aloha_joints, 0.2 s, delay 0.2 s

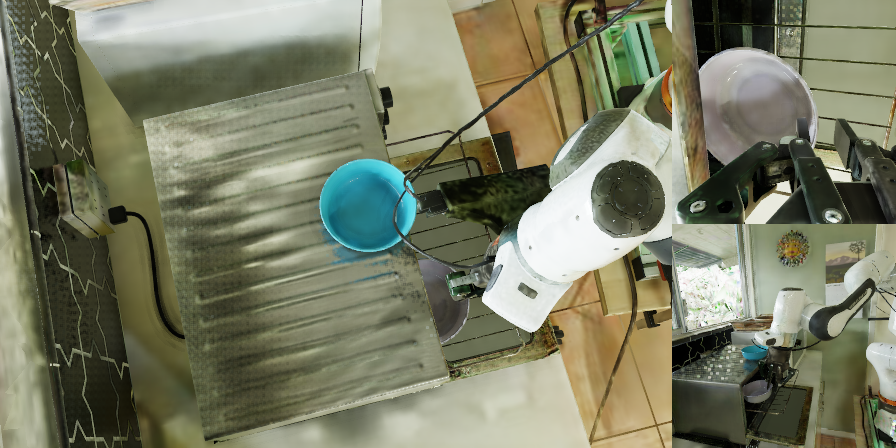R joints 50 -14 -13 -133 -15 132 -52, 441 295 195, 25 3 -97, -96 -12 -25, 26. Camera 636 445 1153, -3 -26 -96, -99 12 0
[0.871, -0.240, -0.224, -2.315, -0.257, 2.311, -0.907, 0.30]

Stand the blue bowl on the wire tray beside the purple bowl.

[0.871, -0.319, -0.213, -2.257, -0.253, 2.176, -0.919, 0.30]
